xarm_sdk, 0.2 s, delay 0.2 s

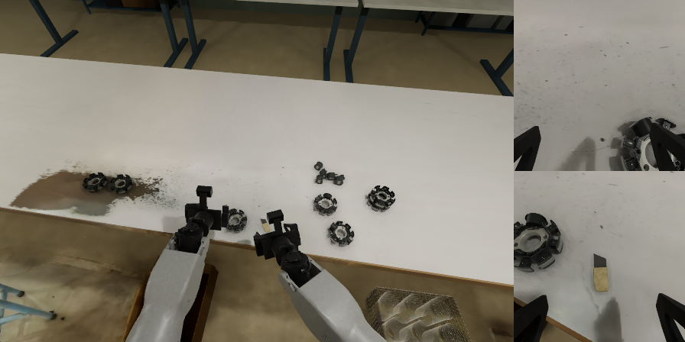R 492 17 76, 75 23 -62, 29 -96 -1, 89. L 571 214 87, 80 -9 -60, -10 -99 1, 89. Base. Head 0 53. Camera 158 58 836, 60 1 -80, 1 -100 -1
right.set_servo_cartesian([491.6, 17.3, 76.0, -179.2, -51.7, 16.4])
right.set_gripper_position(841)
left.set_servo_cartesian([570.9, 213.7, 87.0, 178.8, -53.2, -4.9])
left.set_gripper_position(840)
base.move(0.0, 0.0, 0.0)
head.move(0.0, 52.5)

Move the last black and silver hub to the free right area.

right.set_servo_cartesian([490.1, 63.3, 68.9, -179.6, -51.6, 26.0])
right.set_gripper_position(846)
left.set_servo_cartesian([591.5, 266.7, 89.5, 179.2, -52.9, -5.2])
left.set_gripper_position(850)
